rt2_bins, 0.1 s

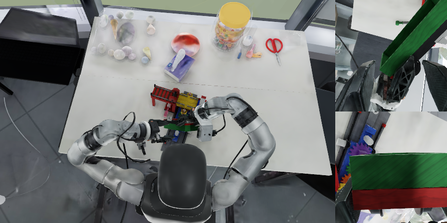R 250 -18 207, -4 49 -87, -30 83 47, 70. L 207 41 232, 28 -78 -56, 89 42 -15, 52. Camera -41 37 993, 39 2 -92, 9 -100 2

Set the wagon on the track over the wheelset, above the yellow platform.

0 128 130 128 131 123 130 97 128 128 128 138 119 126 96
